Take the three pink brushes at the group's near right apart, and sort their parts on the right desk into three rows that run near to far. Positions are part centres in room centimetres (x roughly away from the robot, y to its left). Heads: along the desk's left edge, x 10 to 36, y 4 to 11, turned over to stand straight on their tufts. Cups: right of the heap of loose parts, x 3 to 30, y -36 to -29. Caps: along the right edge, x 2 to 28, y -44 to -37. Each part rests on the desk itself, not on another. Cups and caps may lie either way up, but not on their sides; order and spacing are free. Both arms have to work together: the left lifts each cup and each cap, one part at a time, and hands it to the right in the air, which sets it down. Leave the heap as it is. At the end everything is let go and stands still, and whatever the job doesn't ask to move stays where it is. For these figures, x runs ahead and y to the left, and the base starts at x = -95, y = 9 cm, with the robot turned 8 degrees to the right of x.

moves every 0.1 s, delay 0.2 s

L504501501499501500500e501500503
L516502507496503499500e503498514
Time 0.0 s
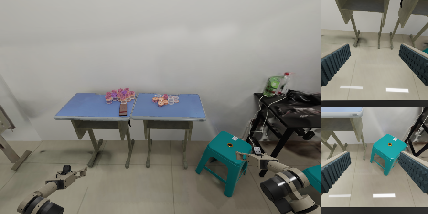C534 R608659386502561579600501497076e617634263 L391680378499559581600496504077e389638250 E500534

L533503513493506499500e506496528
L549501516490511499500e509492539
L563497516488516499500e511487548
L571490513487520501500e512481554
L574482505486524504500e514474557
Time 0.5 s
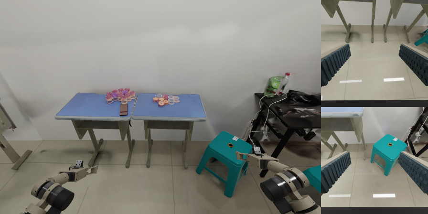C534 R608659386501561579600501497076e617634263 L408682382510570571599495491077e392635263 E500534

L571474496486527506500e515467557
L563468488487529509500e515462554
L550464482489529511500e515458549
L536462478490528512500e514457542
L523464477491525512500e513459534
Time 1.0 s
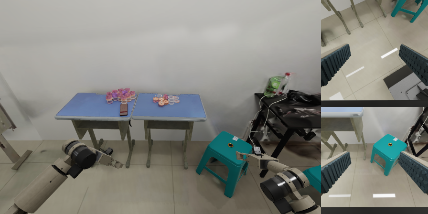C534 R608659386502561579600501497076e617634263 L444671380528588538584497446077e399619291 E500534

L512468480493521510500e510464526
L505475485495515508500e507473518
L502485491498508505500e504484510
L501494497500503502500e501494503
hold
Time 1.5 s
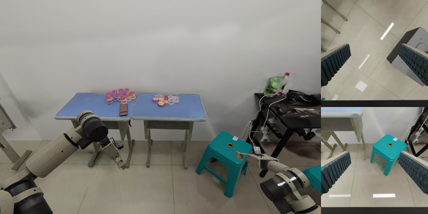C534 R608659386502561579600501497076e617634263 L454656369521597515558500419077e404601307 E500534

hold
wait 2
R498500500e500500501
R494500501500501503500e499500502
R488500503499502507500e498499504
R482500504499502510500e497498506
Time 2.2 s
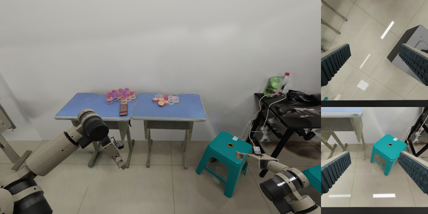C534 R607659386501561579600503496076e616633264 L454655368520597514557500418077e404600307 E500534

R477499504499503513500e496498507
R472498504498503515500e495498509
R466497505497504517500e494497511
R462496505496505519500e493496512
R459495504495505521500e492496512
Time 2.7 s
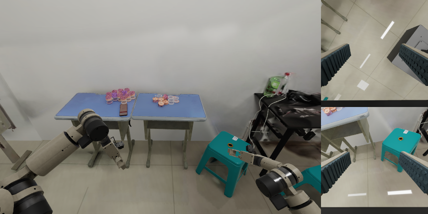C534 R596659388491562578596526490076e614633267 L454655368520597514557500418077e404600307 E500534

R456494503494505522500e492495513
R453492502493505523500e492494513
R450491500492506524500e491494514
R449489498490506524500e491493514
R448488496489506523500e490492516
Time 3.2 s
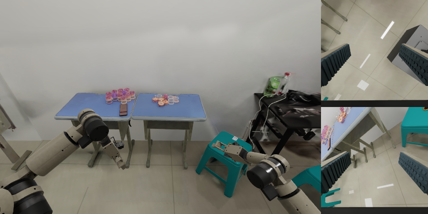C534 R572655389472564572575561475076e610630275 L454655368520597514557500418077e404600307 E500534

R447487494487506523500e490491516
R447486491486506523500e490490516
R448484490485506522500e490490515
R449484487483505521500e489489516
R451483485483505519500e490489515
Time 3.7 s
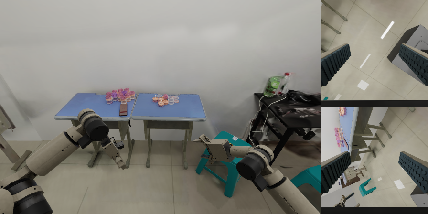C534 R543648386451563560538577450076e605625283 L454655368520597514557500418077e404600307 E500534

R454483483483505518500e490489514
R456484482482505516500e490489513
R459484481481504515500e490488513
R462484480482504513500e490488512
R465485480482504511500e491489511
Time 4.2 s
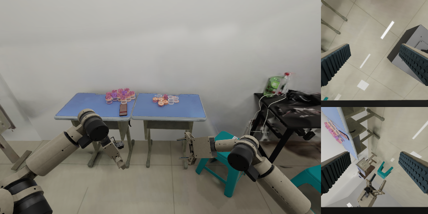C534 R518640376434562544506562422076e599619290 L454655368520597514557500418077e404600307 E500534

R468487480482503510500e491489510
R472487480483503508500e492490509
R475488481485503507500e493491508
R478490483487503506500e494492506
R482492485488502504500e495492506
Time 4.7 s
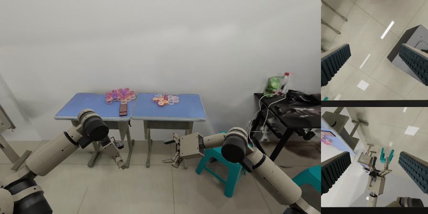C534 R501633365425560528491532406076e594613295 L454655368520597514557500418077e404600307 E500534

R485493487490502503500e495493505
R489494489492502502500e496495503
R492496492494501502500e498496503
R495497496497500501500e499498502
R499499499e499499501
